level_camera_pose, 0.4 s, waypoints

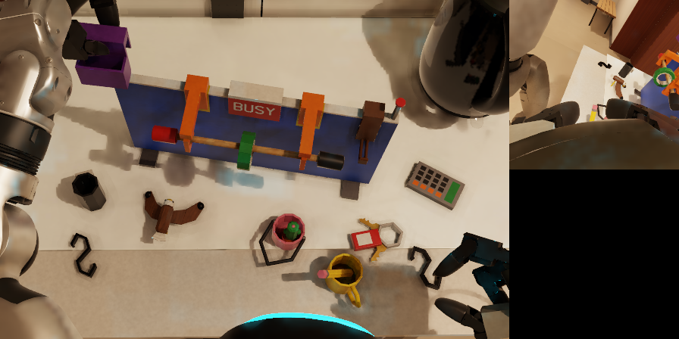R 218 684 162, -95 32 3, -12 -44 89, 24, tips -30 67 126, -27 99 122, -56 44 54. L -152 594 416, 25 97 -4, 10 1 99, 20, tips 6 72 130, 3 98 133, 43 41 59. Camera 871, 2 92 40, 100 -2 0
R554671290405532503488456589024t500500500i500500500m500500500 L462649354525597496510501599020t500500500i500500500m500500500

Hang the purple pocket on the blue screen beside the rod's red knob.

R554671291405532503488456589031t500501500i500499500 L469653353526597496516500599003
